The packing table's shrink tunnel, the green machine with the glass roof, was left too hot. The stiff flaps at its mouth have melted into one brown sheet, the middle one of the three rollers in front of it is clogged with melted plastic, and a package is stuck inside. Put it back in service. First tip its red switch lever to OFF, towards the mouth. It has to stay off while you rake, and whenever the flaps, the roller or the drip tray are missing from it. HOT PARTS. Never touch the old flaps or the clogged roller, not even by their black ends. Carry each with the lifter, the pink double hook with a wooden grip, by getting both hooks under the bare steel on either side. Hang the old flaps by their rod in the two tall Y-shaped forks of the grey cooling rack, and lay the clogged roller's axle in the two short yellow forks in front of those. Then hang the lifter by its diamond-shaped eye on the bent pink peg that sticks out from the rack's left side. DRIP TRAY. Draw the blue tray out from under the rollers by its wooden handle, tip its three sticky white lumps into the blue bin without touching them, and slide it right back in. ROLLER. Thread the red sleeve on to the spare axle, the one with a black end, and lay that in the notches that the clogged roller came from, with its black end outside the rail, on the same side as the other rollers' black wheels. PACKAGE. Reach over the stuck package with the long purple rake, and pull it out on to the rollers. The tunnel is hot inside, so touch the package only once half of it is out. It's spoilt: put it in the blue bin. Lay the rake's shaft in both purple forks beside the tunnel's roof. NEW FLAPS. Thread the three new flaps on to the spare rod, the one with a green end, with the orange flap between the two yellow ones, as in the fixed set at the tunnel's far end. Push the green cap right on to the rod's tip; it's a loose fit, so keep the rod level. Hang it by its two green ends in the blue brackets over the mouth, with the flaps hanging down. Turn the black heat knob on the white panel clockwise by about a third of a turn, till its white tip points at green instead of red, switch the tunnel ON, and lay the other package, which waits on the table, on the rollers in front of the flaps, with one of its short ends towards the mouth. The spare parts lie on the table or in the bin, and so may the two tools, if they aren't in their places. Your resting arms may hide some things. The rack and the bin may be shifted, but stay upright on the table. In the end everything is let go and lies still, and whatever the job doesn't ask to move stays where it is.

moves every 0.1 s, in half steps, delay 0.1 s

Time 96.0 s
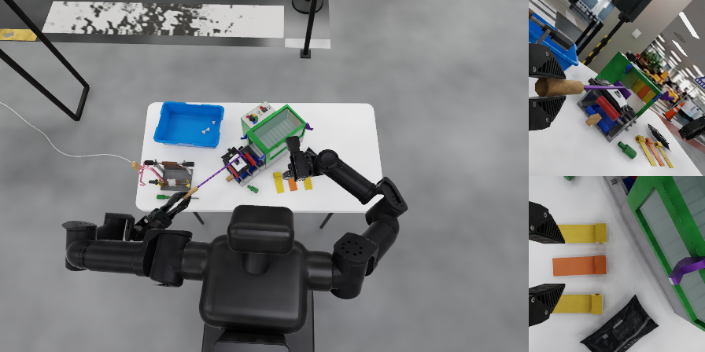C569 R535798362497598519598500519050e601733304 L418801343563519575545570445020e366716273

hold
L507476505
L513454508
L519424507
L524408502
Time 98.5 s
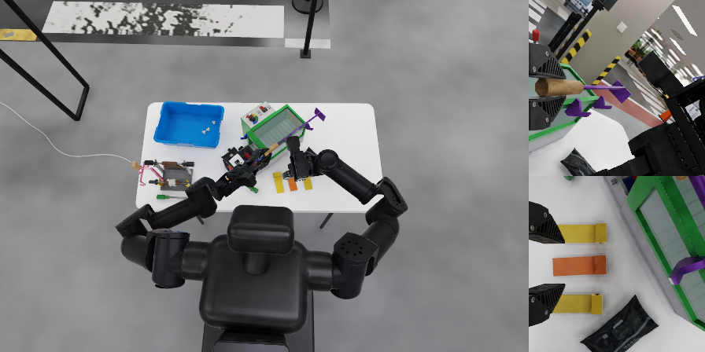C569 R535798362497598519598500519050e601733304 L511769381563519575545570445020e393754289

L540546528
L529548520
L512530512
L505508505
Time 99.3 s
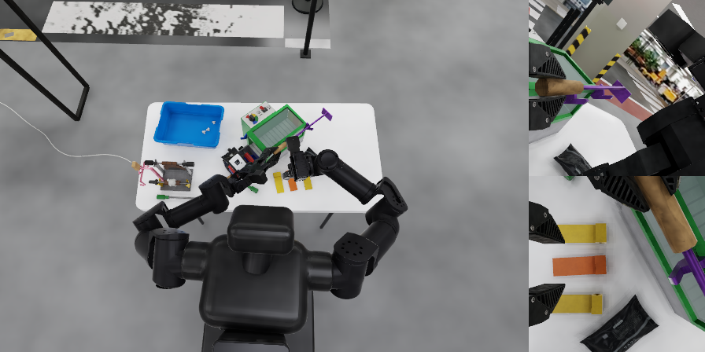C569 R535798362497598519598500519050e601733304 L517777386563519575545570445020e401758292

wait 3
L500510502
L498522502
L498528502
L498528500500502500490
L498520498
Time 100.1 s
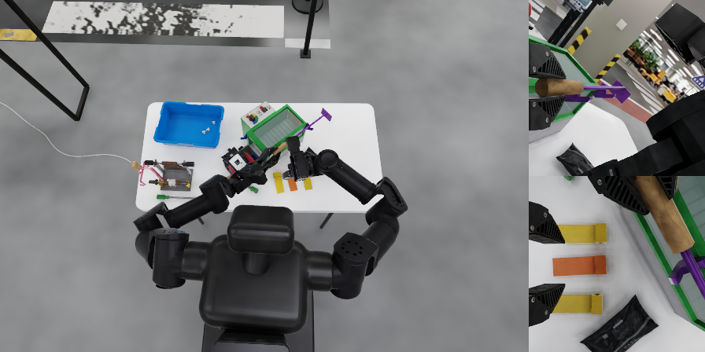C569 R535798362497598519598500519050e601733304 L517780386564518575545570445020e402759292

L496516499
L498510498500500500519
L498506498500500500519
L498506498498500500517
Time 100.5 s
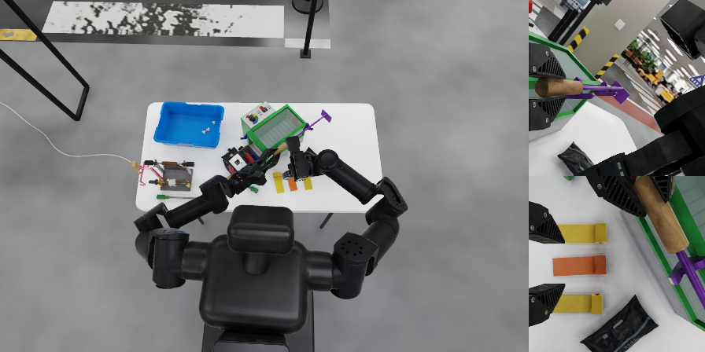C569 R535798362497598519598500519050e601733304 L517781386564517575545571446030e402759292

L498508498498500502508
L498508498
L498506498
L500504500
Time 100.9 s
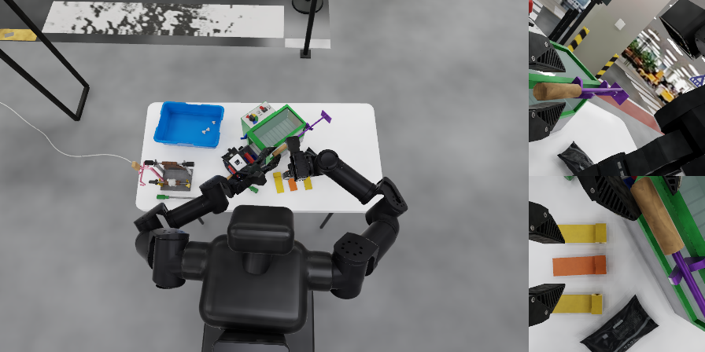C569 R535798362497598519598500519050e601733304 L516782386564518575545571445037e401759291

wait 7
L481496477
L462490454
L448488444492494499500
L445486445484488498500
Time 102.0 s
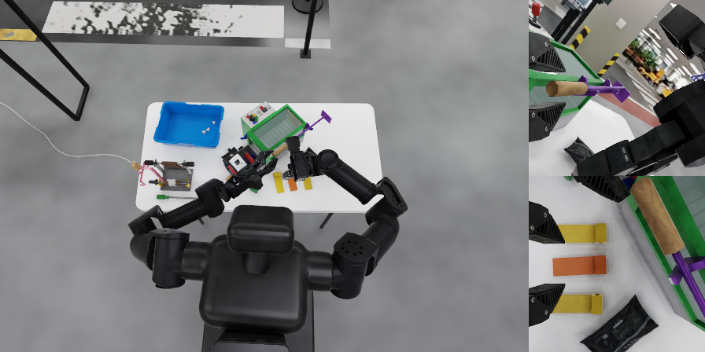C569 R535798362497598519598500519050e601733304 L510782379562520576545569444037e396757287

L446482454466476497505
L445482462454466497505
L448468468450462495508
L448472472448458494506
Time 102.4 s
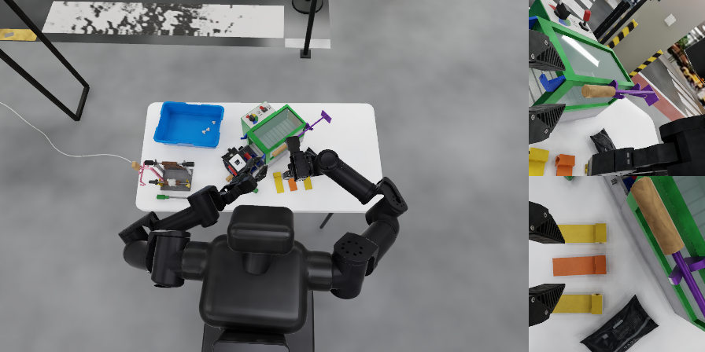C569 R535798362497598519598500519050e601733304 L498782371545546577559550436042e397758282

L445468478448456494508e630570511
L431466476453460487505
L458468500472472498500
L440480493455464502505e473438617
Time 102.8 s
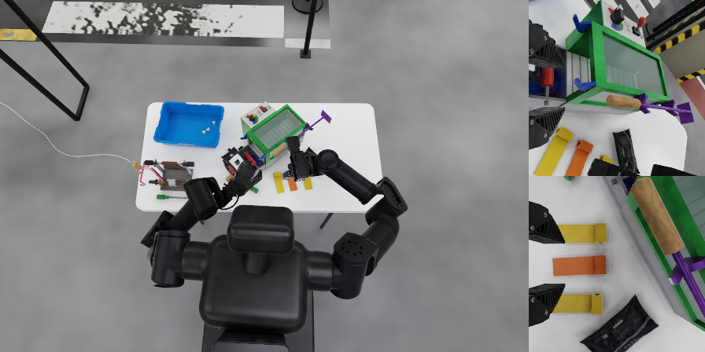C569 R535798362497598519598500519050e601733304 L491780366531564570573531439049e409764286

L426474479437452501505e403364648
L400470477421436499508e358298657
L366480474404418504506e349262648
L340508491402396508511e369266620
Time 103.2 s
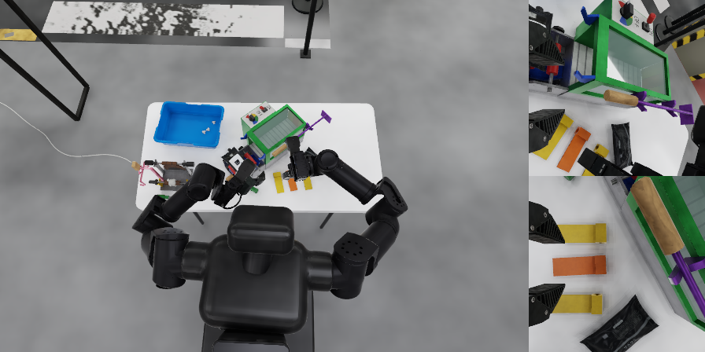C569 R535798362497598519598500519050e601733304 L495775361533573560579513440056e401751300

L327530507407380513509e398286590
L343550534433372514514e441328568
L382560547462378511511e486368565
L425566554487386508515e531394577
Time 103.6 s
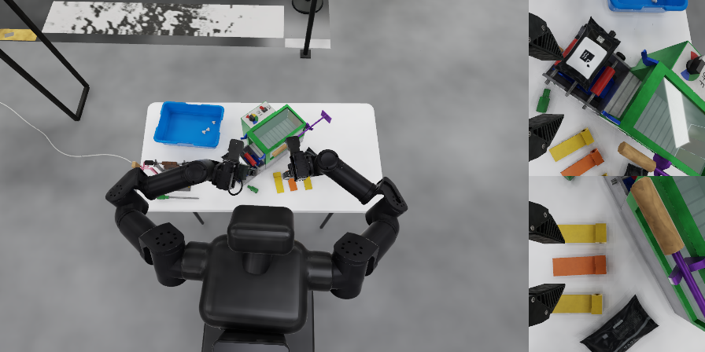C569 R535798362497598519598500519050e601733304 L478779364505592538600499490070e392727316

L451568561503396508511e577404594
L470564564513404510514e614416604
L474560569519408511510e643432598
L475550561519422511511e637456575
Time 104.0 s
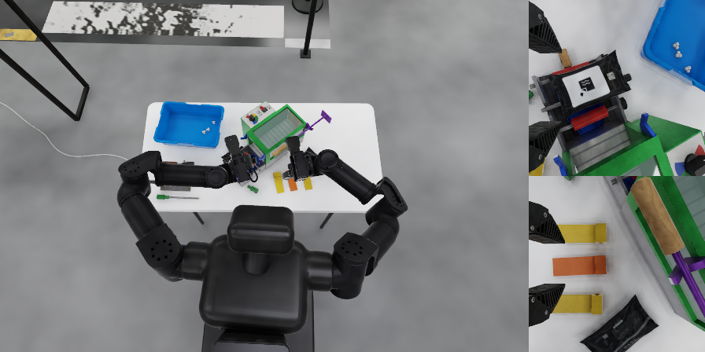C569 R535798362497598519598500519050e601733304 L475790373482592535589500545085e404715328

L480536552517438511507e620478550
L490516527509472505505
L497504510502494502500
hold
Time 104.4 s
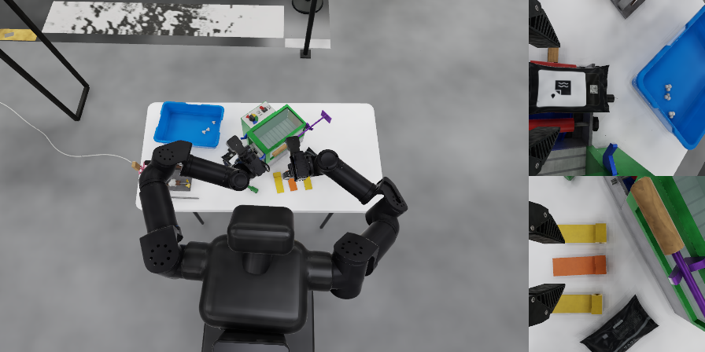C569 R535798362497598519598500519050e601733304 L473795379469588535575500567092e420711336

hold
hold
hold
L497514508493502493500
L492530515486504486500
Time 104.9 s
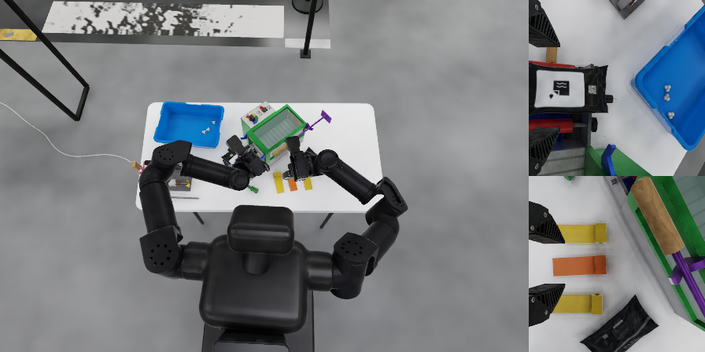C569 R535798362497598519598500519050e601733304 L473795380470589534575500566092e419712336

L483540522484502486500
L485544522484502486500e469494489
L485542518489502490500e486492496
L483534520
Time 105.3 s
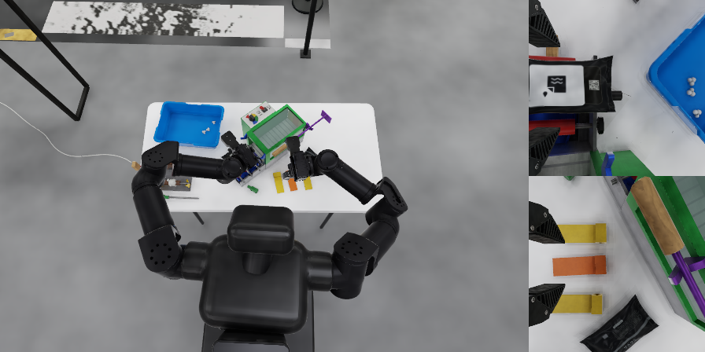C569 R535798362497598519598500519050e601733304 L471804384481595525577499564092e413713333

L486534510
L489532504
L496524501
L498518502
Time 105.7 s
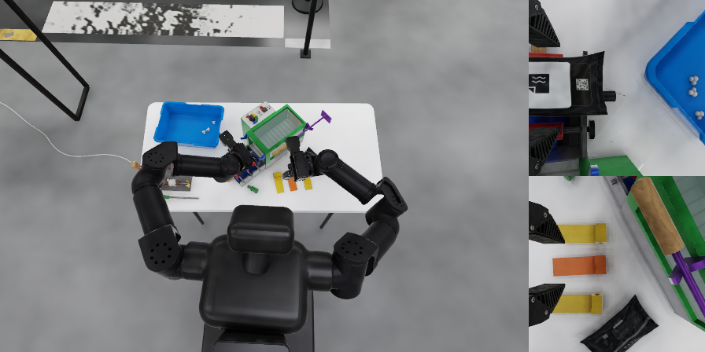C569 R535798362497598519598500519050e601733304 L469809386480595525577499564092e413714333

L498510500498500500494
L498504498498500500494
L500502498500500500488
L500500500500500500488
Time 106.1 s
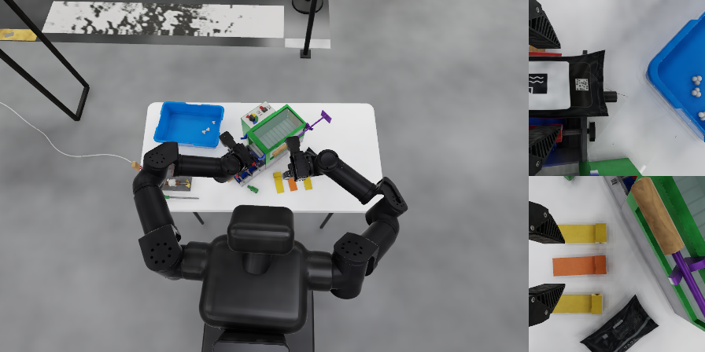C569 R535798362497598519598500519050e601733304 L469810386480595524577500564086e413715333

L498502500500500500488
L498502500500500500488
L500502500500500500488
L500500500500500500488
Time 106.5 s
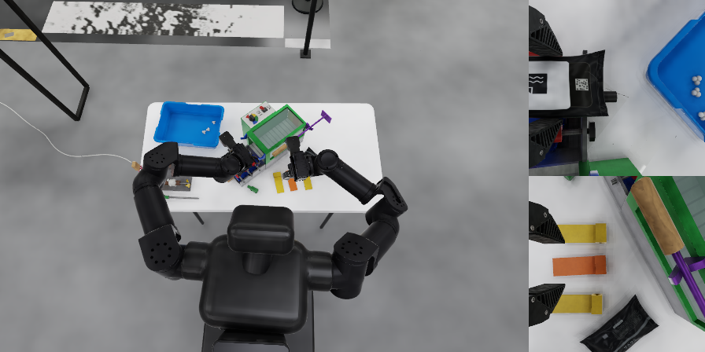C569 R535798362497598519598500519050e601733304 L469811386480595524577500564071e413715333

L500500500500500500488
L500500500500500500488
L500500500500500500488
L500500500500500500488
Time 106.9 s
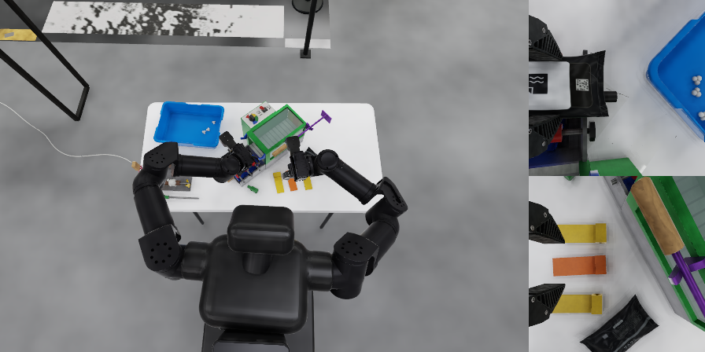C569 R535798362497598519598500519050e601733304 L469810386481595524577499564059e413715333

L498500500500500500488
L498500500500500500488
L498502500500500500494
L498500500500500500494
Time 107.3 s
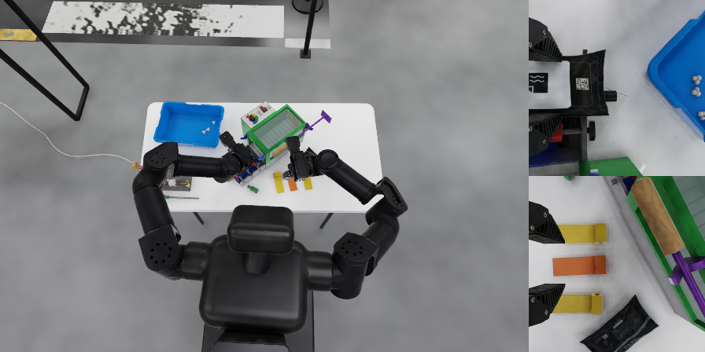C569 R535798362497598519598500519050e601733304 L469810386481595524577499564058e413715333

L498500498500500500494
L498500500500500500504
L500500500
hold
L498478502
L498454502
L484452514502502500500
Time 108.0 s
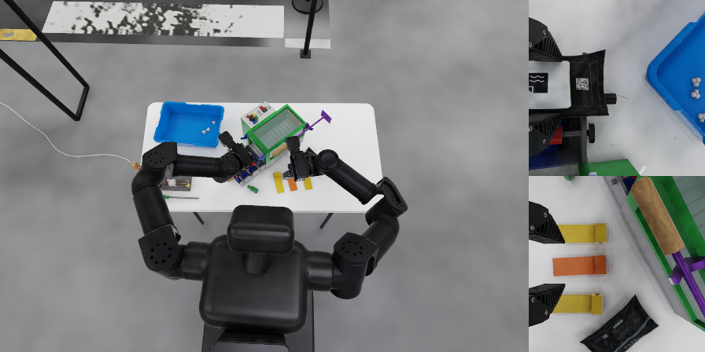C569 R535798362497598519598500519050e601733304 L467807385480595523577500564058e411713333

L470464526504506501500
L438482539506508501500
L420492551508512503500
L405498555507510505500
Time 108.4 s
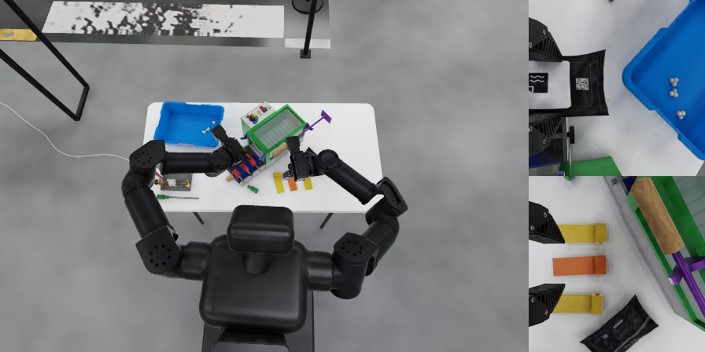C569 R535798362497598519598500519050e601733304 L457803392481594528581499559058e403709330

L405496557510510503500
L402496558510510503500
L403496556507512505500
L404494559507512505500
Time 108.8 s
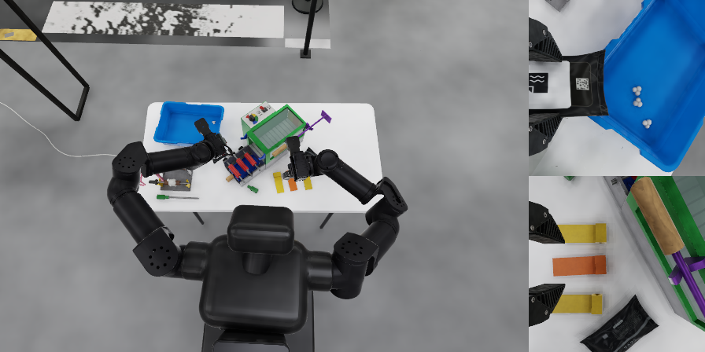C569 R535798362497598519598500519050e601733304 L438803403481592534586498551058e394706324

L406494563510512503500e471506476
L408494565511512506500e477510480
L409496566510512503500
L417494571509516505500
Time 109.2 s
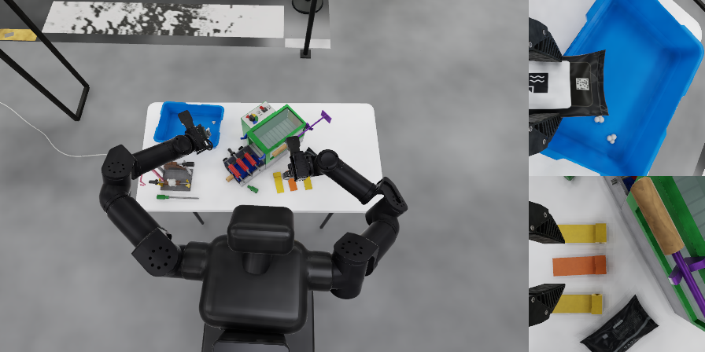C569 R535798362497598519598500519050e601733304 L421803415483589542591497541058e390706321

L412492576513516508500
L418492577513518506500
L422494575511518506500
L429492568511514508500
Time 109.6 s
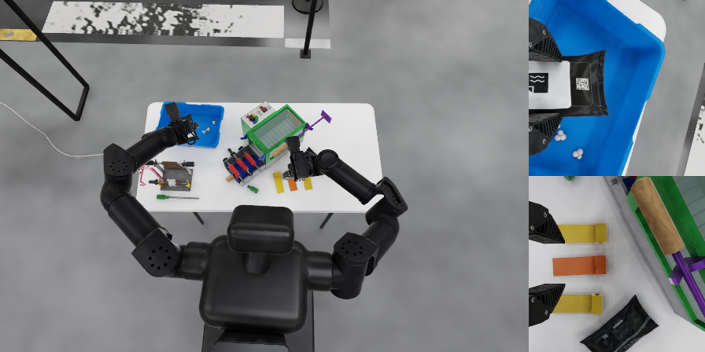C569 R535798362497598519598500519050e601733304 L404802431486584552596498529058e392706322

L441496556509512507500e526520518
L470500528503506505500e515518508
L491500509
L508498503
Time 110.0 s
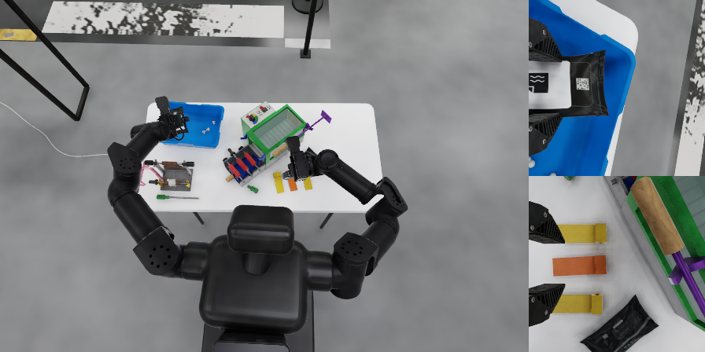C569 R535798362497598519598500519050e601733304 L396802437486582556597500524058e395708325

L506498503
L506498503
L506498503
L504498503
hold
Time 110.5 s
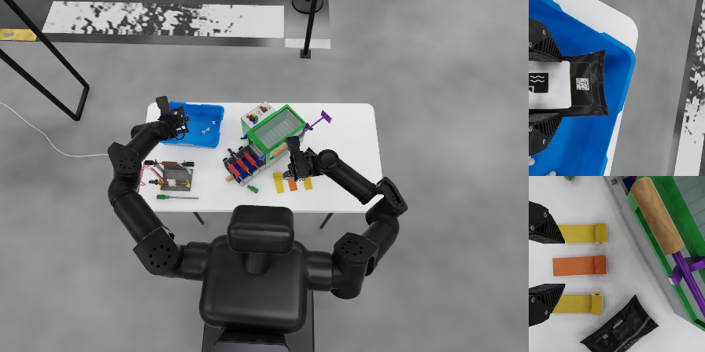C569 R535798362497598519598500519050e601733304 L397802437486582556597500524058e396709325

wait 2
L502528500
L502558500
L499582496
L493586495
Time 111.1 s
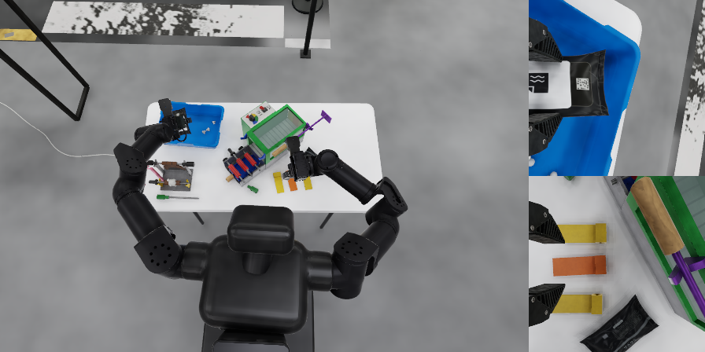C569 R535798362497598519598500519050e601733304 L398810438487582556597499523058e399714326

L493566495
L495546495
L494526501
L496518499
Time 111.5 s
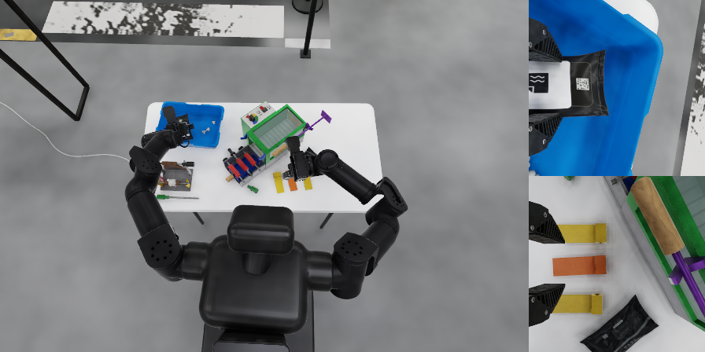C569 R535798362497598519598500519050e601733304 L397820438487582556597500523058e405721328

L496510499500500500533
L498504500500500498533
L498500500500498500527
L498500498500498500512
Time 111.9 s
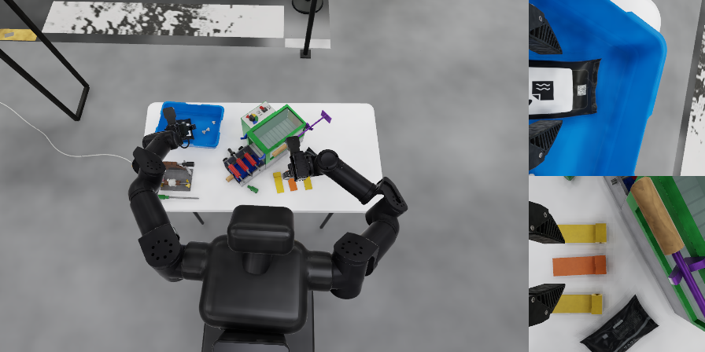C569 R535798362497598519598500519050e601733304 L397822438486582556597500524087e406722328

hold
hold
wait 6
R481518505498500500500 L501468496
R462536511496500499500 L501436492
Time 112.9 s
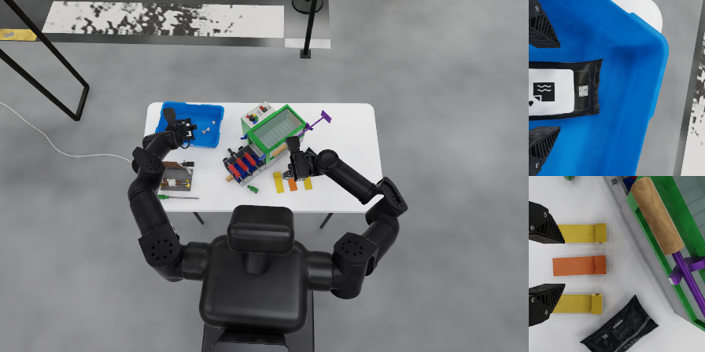C569 R535799363497598519598500518050e600733305 L397821437486582555597500524091e405720327

R439556513492500501500 L505400493500504500500
R431566518490500499500e433506545 L512388488
R437560515492500499500e439498542 L507390467497516504487
R451546515494498497500 L504400448495528507487
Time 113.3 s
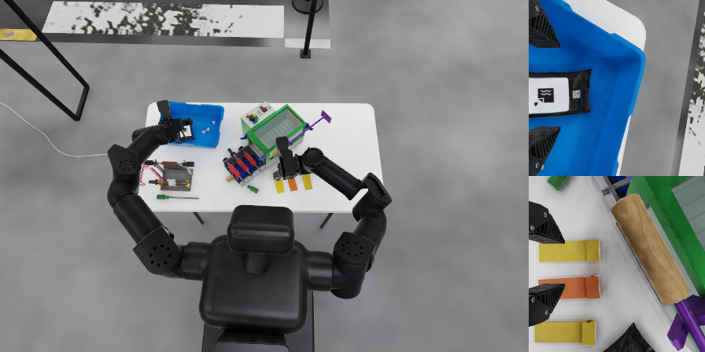C569 R522811366497599513598501518050e589736311 L397800433487583555598502520089e390707320

R476526509 L495408424492538511470e426452428
R490508502 L493410412490546515476e429460419
L492416404490550515466
L496418402489552517477
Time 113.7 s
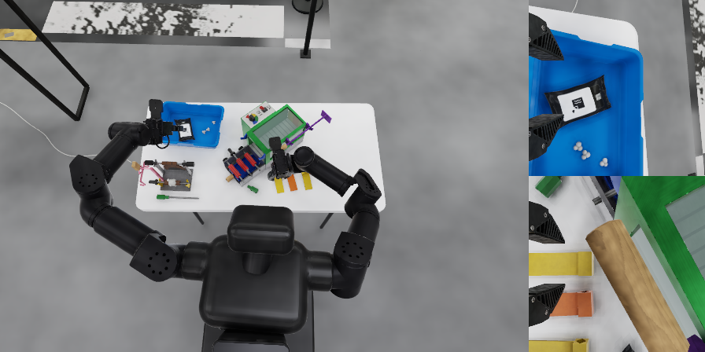C569 R519814367498599512598500519050e584736314 L394784415495586551598513488057e377698306

Re507486507 L486444389487554518476
Re507484509 L485464383487556518485
L482496376485556520490
L484514376485556520495
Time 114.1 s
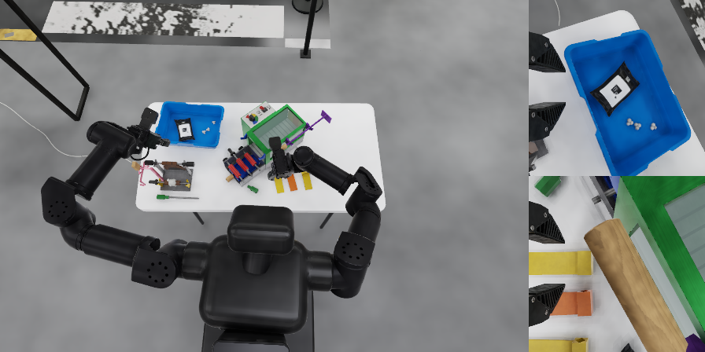C569 R519814367498599512598500519050e584734315 L389776391501590543583523449034e368698288

L486526379485554518500
L496520421491534509500
L494524414488536510500
Re507484507 L481534394487550518500
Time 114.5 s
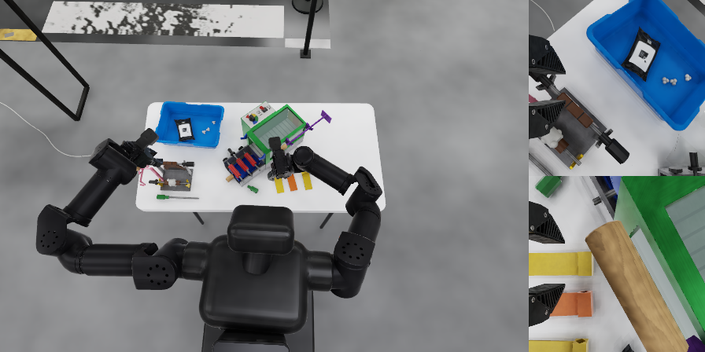C569 R519814367498599511598500519050e585734315 L386779375503593536563526427032e364705273

Re507484507 L480552374483556520500e499508399
L480574388483554518500e501486427
L474590405483552520500
L475610426483544518500
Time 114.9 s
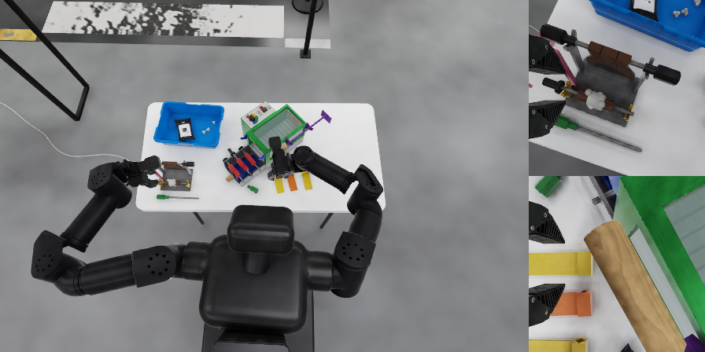C569 R519814367498599512598500519050e585732316 L382792352502597525522524405032e364707258

L480616444486538514500
L483598461488530510500
L486580470491522509500
L492544485495510505500
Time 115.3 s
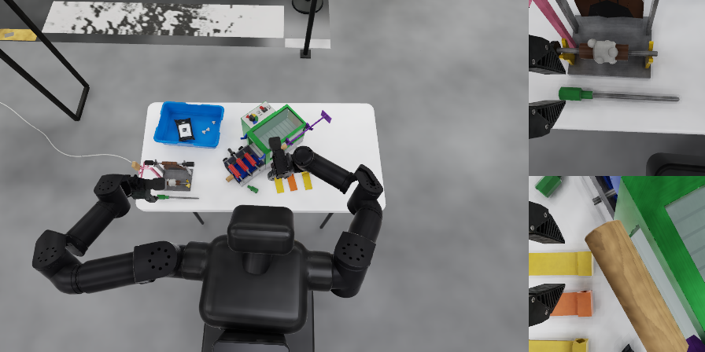C569 R519814367498599512598500519050e585732316 L378811345499598519498519402032e364706259

Re503490505 L498518490
Re503490505 L498502498
hold
hold
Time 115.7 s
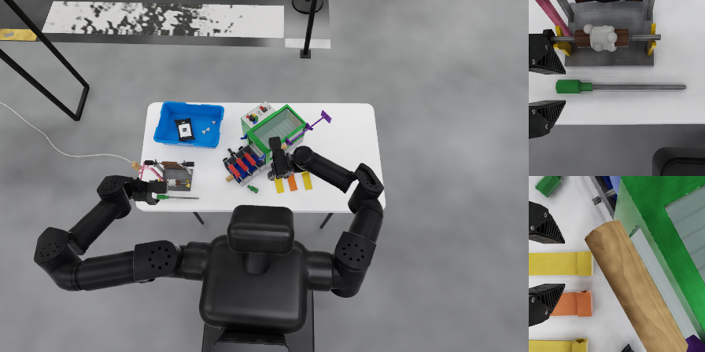C569 R519814367498599512598500519050e585731317 L378813344498598518497518402032e364707261

hold
hold
hold
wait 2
R500520502506500501500 L501524504
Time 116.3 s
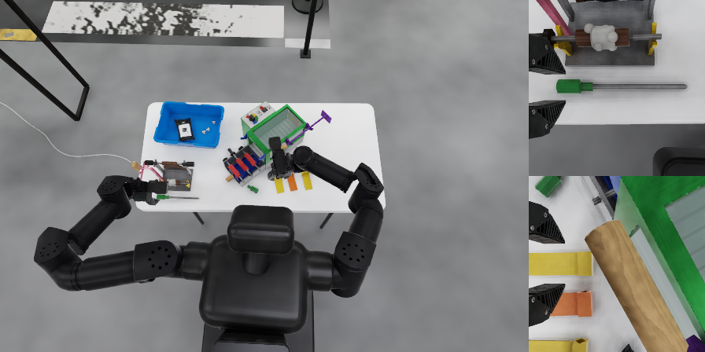C569 R519814367498599512598500519050e586731316 L378813343498598518497518402032e364707262

R499540504512500502500 L505546509
R500550498506498501500 L503552505
R500546498 L500548502
R501536504 L498538502
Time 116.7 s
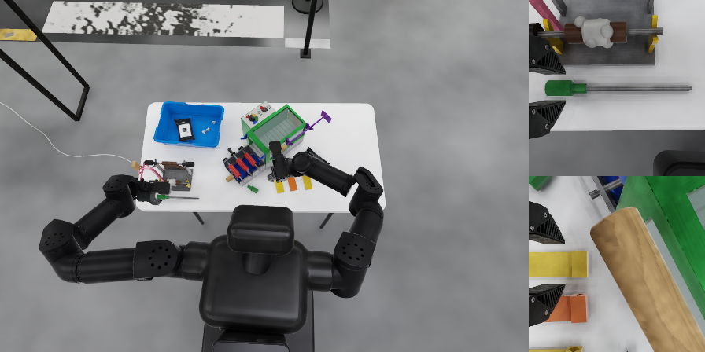C569 R519822368496599517598500519050e586734315 L379822346498598518497518402032e364707268

R500532502 L498532500
R498524502 L498522500
R500518500 L498516500
R500510500502500500460 L500508500498500500468
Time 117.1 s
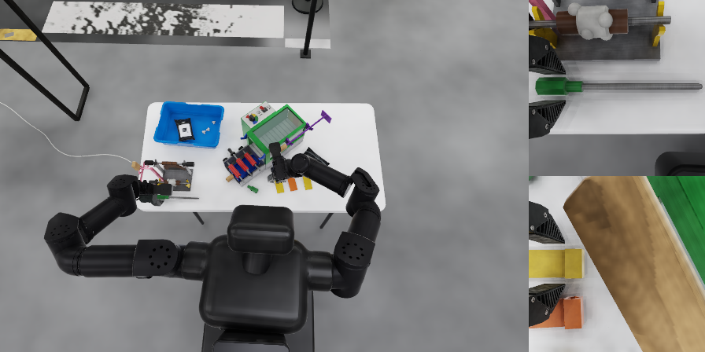C569 R519826369496599517598500519050e584735315 L378826346498598518497518402032e364708272

R500506498500500500460 L502504498498500500468
R500502498500500500460 L502502498500500500477
R500502498500500500466 L500502498500500500478
R500502498500500500466 L500500498500500500478
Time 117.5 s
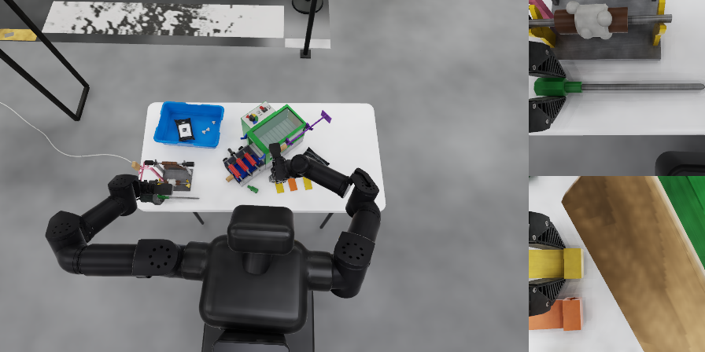C569 R518827369496598517598500519035e584735314 L378827346498598517497517402023e364708271

R500502498500500500466 L500500498500500500478
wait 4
R501476492 L499474492
R502452486 L500448486
R510426473500504500490 L518424488
R520412460500508500490 L536414489
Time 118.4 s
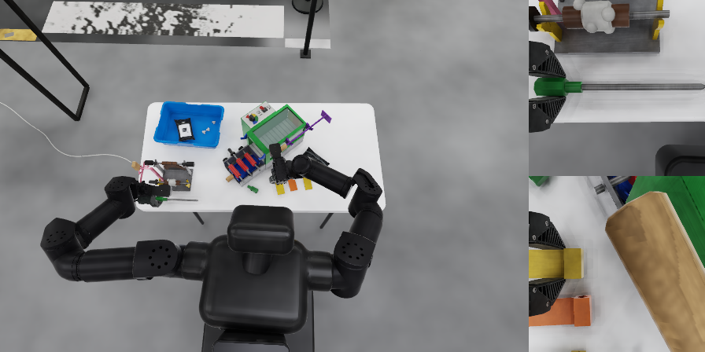C569 R520819365497599516598500518035e589734313 L379819342497599516497515401023e364707264

R528408446500510502490 L567410482
R533410438502512502490 L586410478
R533412438502510500490 L607420485510502498490
R531414438500510500490 L614432495517502496490e499482492
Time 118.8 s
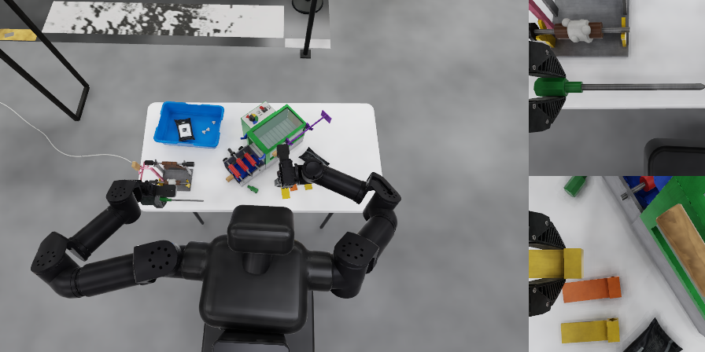C569 R526802352499599516599500510035e600730307 L394803337497598518498518402023e364706256

R525426451500508500490e547454485 L625450502523502497490e497486522
R522440461500506500490e540448492 L628468507527502498490
R513464484 L636480512529502498490
R504484499 L635486514529500498490
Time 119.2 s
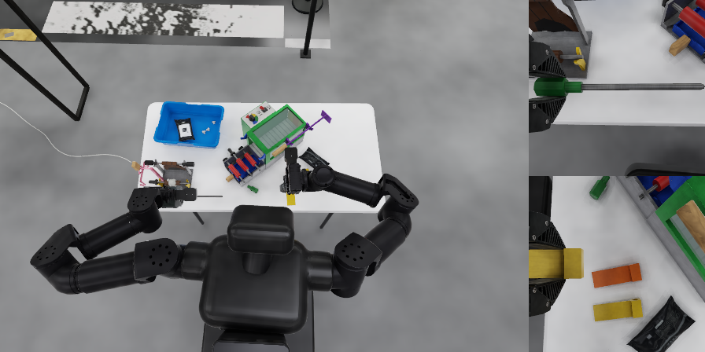C569 R530791344499599515600500505035e607724304 L417796339497593536500537407023e365705265

R502496502 L637486514531502496490
R500496502e506468511 L631482519535504499490
R500496502e508460513 L640474535542500500490e611570723
R505494505 L675470532548500501490e651584741
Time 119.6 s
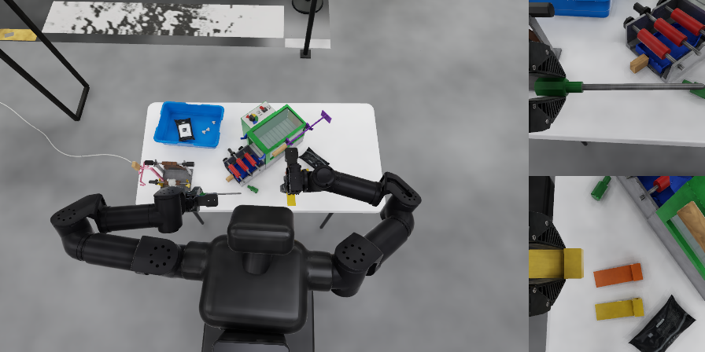C569 R530790344499599515600500505035e608721305 L433797342497587549502549413023e369707289

L714460530553502498490e692558759
L747448526557502498490e768460796
Re504466511 L743436528559498499490e831384791
Re504462511 L699432535561490509490e883332755
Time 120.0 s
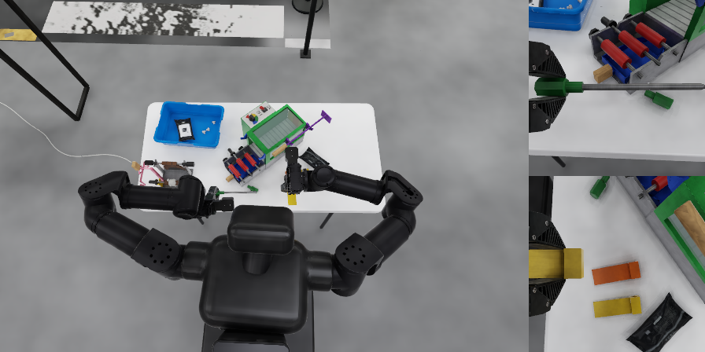C569 R530790344499599515600500505035e608719306 L455798342507581558503557418023e382708310

R504498503 L598440549555480522490e825340681
L504452567550476534490e738370600
L466466566536482528490e626422535
L485486530515496508490
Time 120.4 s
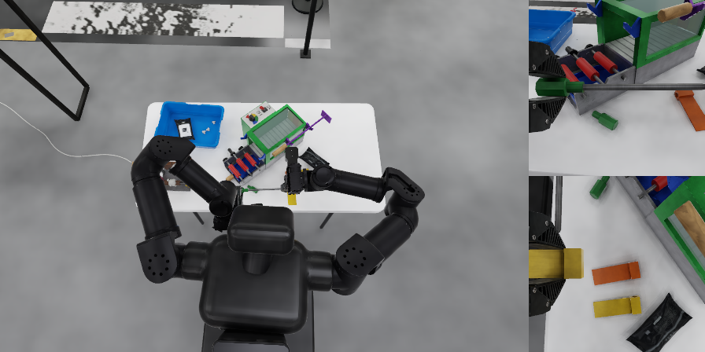C569 R531790344500599515600500505035e609715307 L474791347498565576503576435023e421692337

L499498504
L502496502
L502498500
hold
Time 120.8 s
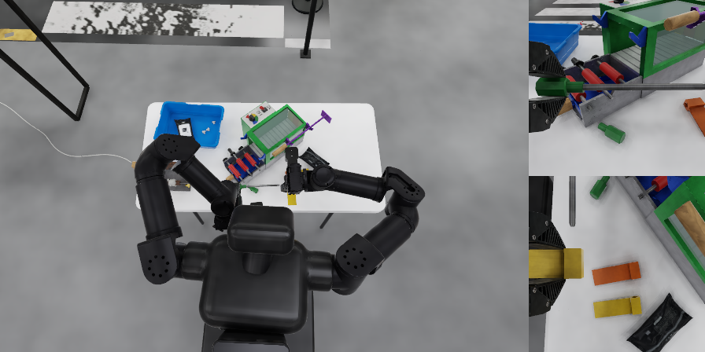C569 R531790344499599515600500505035e608715308 L473791348498565576503576436023e424690338

L504498503
L502498502
hold
R484502498
R471504494
R469504493500500500490
R474502496e483486522
